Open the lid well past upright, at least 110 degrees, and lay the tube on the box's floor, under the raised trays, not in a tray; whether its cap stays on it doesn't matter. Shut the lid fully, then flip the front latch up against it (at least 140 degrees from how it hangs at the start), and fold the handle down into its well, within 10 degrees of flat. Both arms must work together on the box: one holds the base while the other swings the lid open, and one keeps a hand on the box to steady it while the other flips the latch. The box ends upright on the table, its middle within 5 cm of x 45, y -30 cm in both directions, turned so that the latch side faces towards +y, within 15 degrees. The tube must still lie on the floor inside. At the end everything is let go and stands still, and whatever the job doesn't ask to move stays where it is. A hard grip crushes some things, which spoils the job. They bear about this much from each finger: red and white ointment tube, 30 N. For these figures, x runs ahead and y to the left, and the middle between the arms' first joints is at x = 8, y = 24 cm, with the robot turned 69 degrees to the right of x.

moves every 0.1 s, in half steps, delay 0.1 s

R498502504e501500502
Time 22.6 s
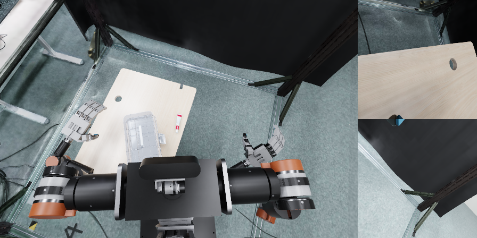C569 R611773324499561579400502497141e618766239 L372773340497596529500471596144e387772259

R496506518496496501500e504500509
R492510536492490503500e512500516
R487512550490488503500e515502524
R480514563485484504500e517502532
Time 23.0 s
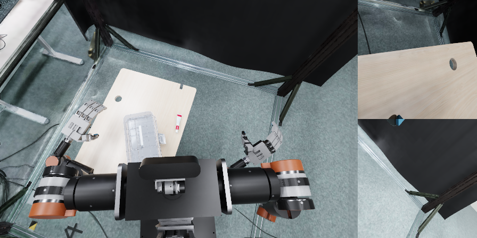C569 R610775329494565576400501492141e620767242 L372773340497596529500471596144e387772259

R470516573484478505500e521500537
R462516579482474503500e523498543
R454514582480470503500e527496550
R443512581478466501500e528492554
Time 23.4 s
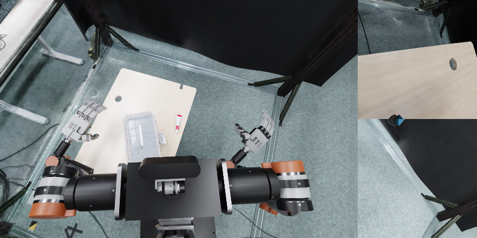C569 R602779346479575563404495474141e625766250 L372773340497596529500471596144e387772259

R432508576479462498500e529490556
R425504569478460497500e531486557
R417500560479456496500e531482557
R412494546481452494500e535478556
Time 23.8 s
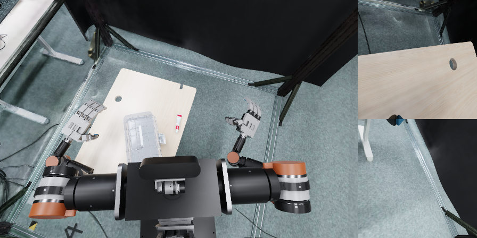C569 R585782362464585539416489447141e631764262 L372773340497596529500471596144e387772259

R410490530484450492500e534474555
R411486515486448491500e533472553
R414484499486450488500e533468550
R419480486489450488500e531466547
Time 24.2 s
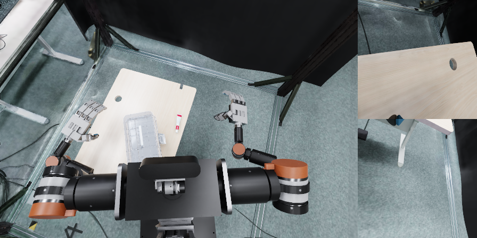C569 R565781367461591510443485420141e639758274 L372773340497596529500471596144e387772259

R425478474490450490500e531466542
R435478464493452490500e529464536
R445476457496454491500e528464531
R454476452496456491500e526466528
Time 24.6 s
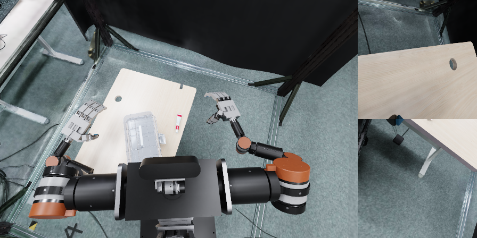C569 R548777359469594489476481405141e645751283 L372773340497596529500471596144e387772259

R463478451497460492500e522470523
R472480453499466496500e519472518
R480482460499472496500e516476515
R486484468501478494500e510482513
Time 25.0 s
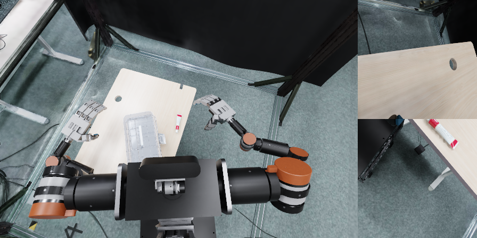C569 R540772348478595479504480402141e650744288 L372773340497596529500471596144e387772259

R489488476500484497500e509486508
R495494486500492500500e505492504
R499498496e503498500
hold
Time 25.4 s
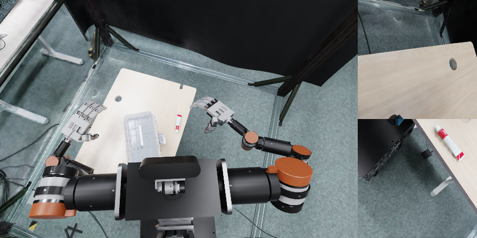C569 R538770344482596477514480403141e651742289 L372773340497596529500471596144e387772259

hold
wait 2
R499500498e500498503
R493504498500496497500e495500504
R486510498502490496500e491506504
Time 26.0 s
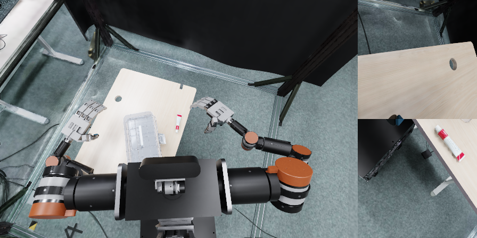C569 R538771343483596478514480403141e651742290 L372773340497596529500471596144e387772259

R479512496500484497500e488508507
R477516492502482496500e483508508
R471518492502480496500e480510510
R469520488504474495500e476512511
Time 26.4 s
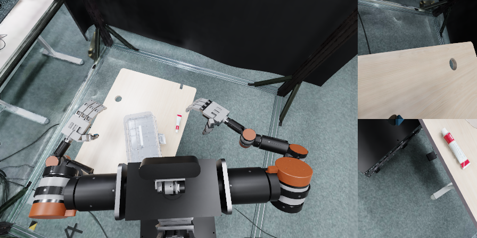C569 R533774342489597477526481405141e648743291 L372773340497596529500471596144e387772259

R468518487505472496500e473512510
R466518485503472498500e470514513
R467516482504470499500e467514512
R466514481506468501500e464514512
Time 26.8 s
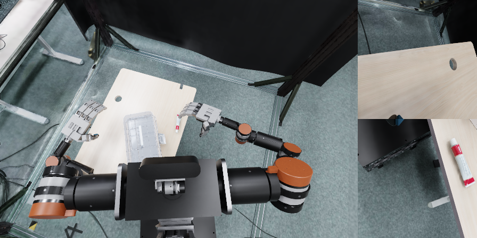C569 R526778339497598479547483413141e641746294 L372773340497596529500471596144e387772259

R466512478504468502500e462514513
R470508477505466504500e461512512
R474502475505466506500e463512511
R475498474504468509500e462512509
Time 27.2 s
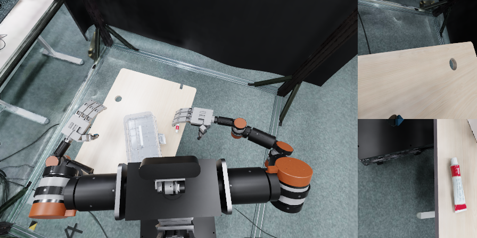C569 R520781333500599483568488428141e633749296 L372773340497596529500471596144e387772259

R478496474506470511500e463510508
R480494473504472512500e463508508
R482492473504474512500e465508507
R485490474504476512500e466508505
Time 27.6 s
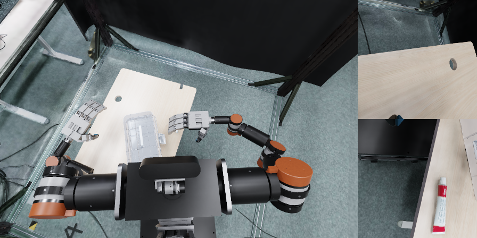C569 R515780327495599487584497446140e625751298 L372773340497596529500471596144e387772259

R489488476504478512500e468506504
R492488479502480513500e471504504
R491490482501484512500e475502504
R494492485502488509500e480502503
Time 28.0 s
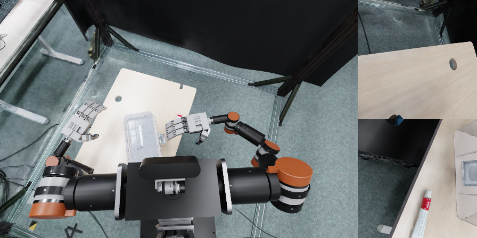C569 R513777322487598488592508461140e619753298 L372773340497596529500471596144e387772259

R497492490502490506500e487502502
R498496494500494503500e491500502
Re498500501
hold
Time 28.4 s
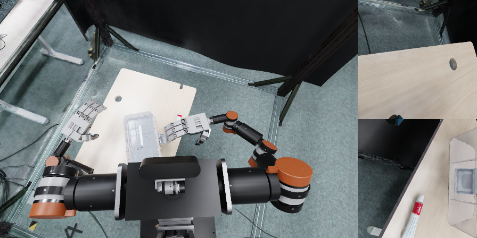C569 R512776320483598488594512467140e616753299 L372773340497596529500471596144e387772258

hold
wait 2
L512506479499508498500e498502487
L542516423495524494500e490506457
L566526362493542490500e486508425
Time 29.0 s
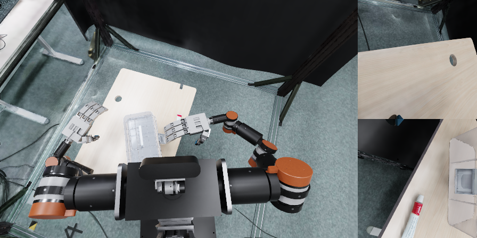C569 R512776320483598488594512467140e616753299 L375774335501596528506472596145e386773255

L567526329490550490500e481504412
L553518337488544491500e483500418
L529510393494528495500e491498444
L508504461499510498500e496498478
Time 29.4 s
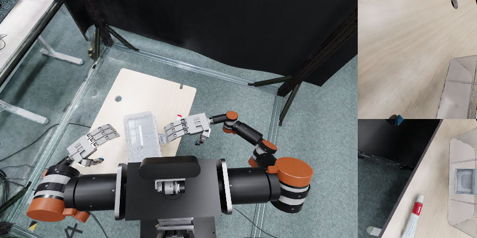C569 R512776320483598488594512467140e616753299 L388778303516597519535476591145e383773240

L501502494
hold
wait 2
R489502498 L508500501
R476504495 L514500502
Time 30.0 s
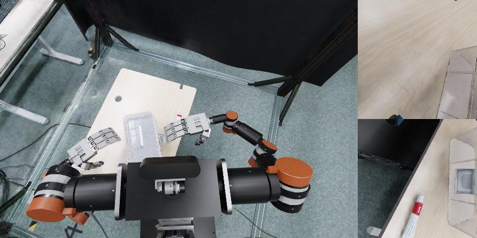C569 R512776320484598488594512467140e616753299 L389779300516597519538476590145e382773237

R475502494 L515500504e501496472
R475504494 L515500504e498496467
R474504495 L516502498497500500500
R474502495 L516500501
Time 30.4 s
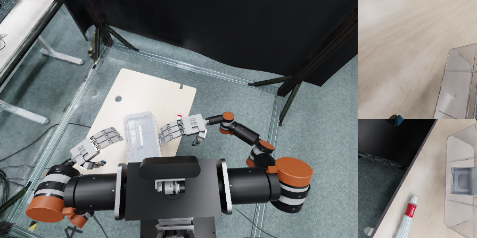C569 R507777318484598488594512467140e612753299 L392779300516597519537476590145e383773234

R479496496 L515494504
R485488496 L514488505e499498486
R488486497 L512486503e497498482
R488488497 L513488500
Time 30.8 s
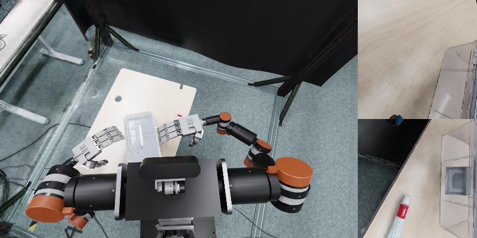C569 R502776318484598488594511467140e609753299 L395777301516597518537477590144e384772232

R490494500503504500500 L504494512
R494498505503506500500 L497500522
R495500506500506500500 L496500525
R494500505 L496500525
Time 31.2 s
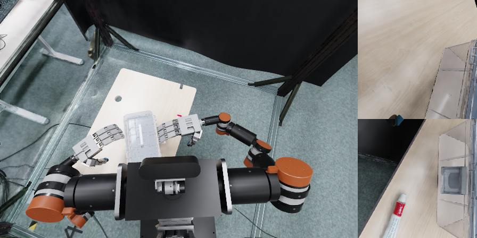C569 R500774318483598489592512464136e609754299 L395776305516597518537477590142e384773234

R494500505500506500500 L496500525500498500500
R494500505500508500500 L495498526
R494500505500506500500 L495500526
R495500504 L497500522
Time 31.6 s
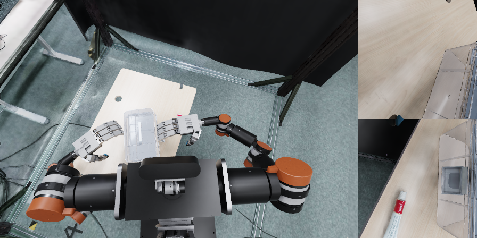C569 R499774319483598490591512459136e609754298 L394776310516597518536477590142e382773238

R495500504500504500500 L498498521
R492500506500506500500 L496500525e491500512
R492500506500506500500 L495500526500498500500
R492500506500506500500 L496500525
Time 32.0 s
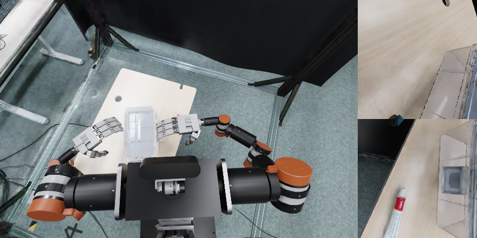C569 R498774321483598491589511456137e609755297 L394776316516597518536477591142e380773242

R492500506500506500500 L498498527
R494498502 L497498520
R492498503498504501500 L497500520
R492500506498508501500 L496500525
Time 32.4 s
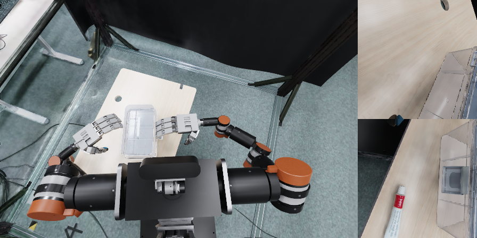C569 R496774322482598491587511452137e609756296 L393776321516597518535477591142e379773246

R491500504500506500500 L498498527
R491500504500506500500 L498498527500498500500
R492500506501506502500 L498500527e506498528
R492500506501504502500 L497500522e506498528
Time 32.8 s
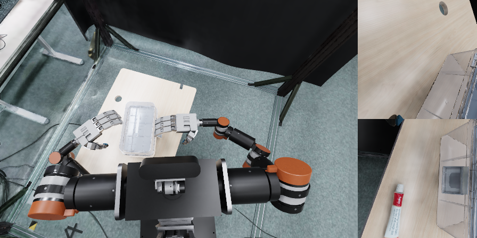C569 R494774323482598492584512448137e608757295 L392776326516597518534477591141e378773250

R491500504500506500500 L496498525
R489500506500506500500 L498498527
R489498506500506500500 L498498527500498500500
R489498506500506500500 L498500527
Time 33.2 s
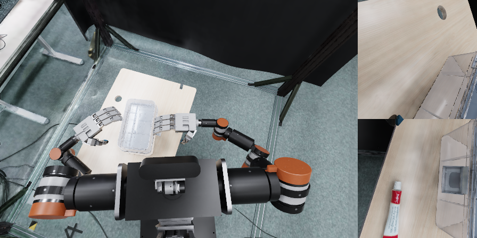C569 R492774325481598493582512444137e607758293 L391776332516597518534477591141e378772256

R490500503500506500500 L498500527
R492500503 L499498518
R492500503500504500500 L499498518
R489500506500506500500 L498500524
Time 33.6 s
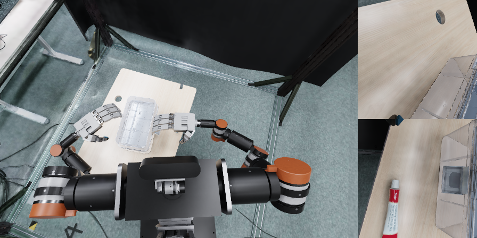C569 R491774326481598494580512441137e606758292 L391776337515597518533477592141e377772260

R488500507500506500500 L498500527502498499500
R488498507500508500500 L498500527
R492500503 L500498517
R491500502500504500500 L499498518
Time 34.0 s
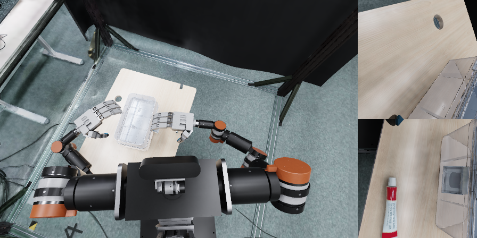C569 R488774327481598495576512437137e604759291 L390776343516597519532477592141e376771264

R488498507500506500500 L498500524
R489500506498504501500 L500500523
R502508499 L492508513
R515516494 L485516506
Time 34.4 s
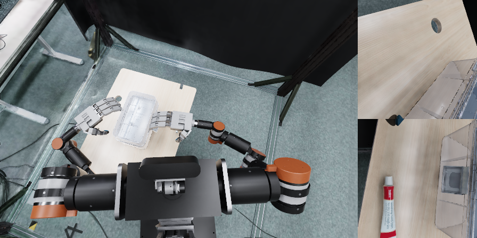C569 R487775328480598495574512434138e603760290 L390776347516597519532477592142e375770267

R518520494 L482518506
R518510491 L485506506500500500470
R519502486 L486496505500500500470
R519502486 L488494504500500500506
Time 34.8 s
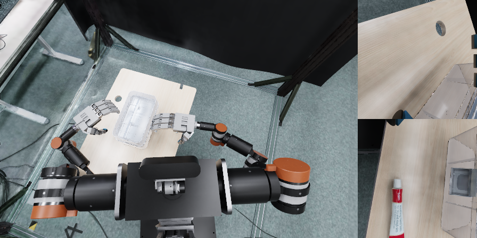C569 R490777326480598495574512434139e606761287 L386779348516597519532477592110e372769268

R518502487 L490494503
R514500489 L490496503
R506500495 L492492503500500500460
L495486504500500500460
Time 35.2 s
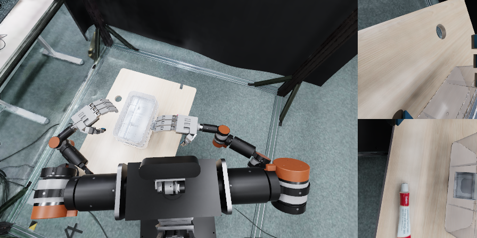C569 R494777324480598495574512434139e609762285 L384778349516597519532477592088e371769269

L494486502501498502483
L496488501501498502477
L497490502
L497490502
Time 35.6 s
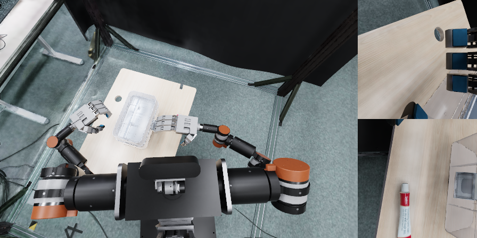C569 R494777324480598495574511434139e610762285 L383775349515597519532477592043e370768270

L496492501
L496492501
L498492501
L498494501
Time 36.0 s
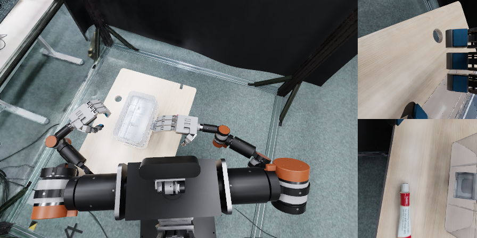C569 R494777324480598495574511434139e610762285 L383773349515597519532477592043e369768270

L498494501
L498494501
L498494501
L498496501
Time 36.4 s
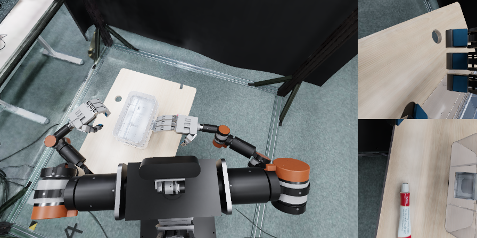C569 R494777324480598495574511434139e610762285 L382772350515597519532477592043e369768271

L498496501
L497494500
L497494500
L498496501
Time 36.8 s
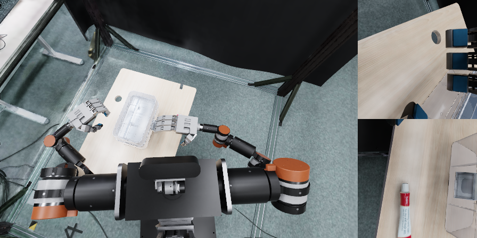C569 R494777324480598495574511434139e610762285 L382771350515597519532477592043e368768271

L498496501
L498496501
L498494501
L498494501
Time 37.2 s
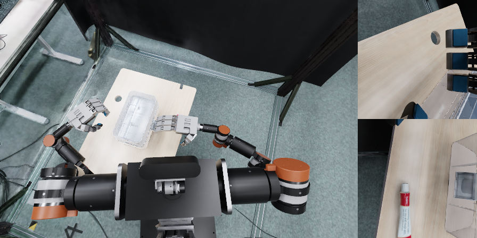C569 R494777324480598495574511434139e610762285 L382770350515597519532477592043e368768271

hold
hold
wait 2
L498500504e496498505
L498502514502502506500e498494514
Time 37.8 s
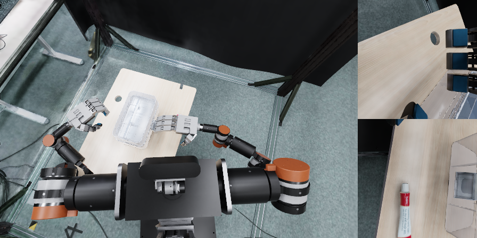C569 R494777324480598495574511434139e610762285 L381770350515597520532477592043e368767272

L498506527505504514500e500488527
L496504541510504517500e502484539
L496502551514506522500e502478549
L497498560515510526500e502470559
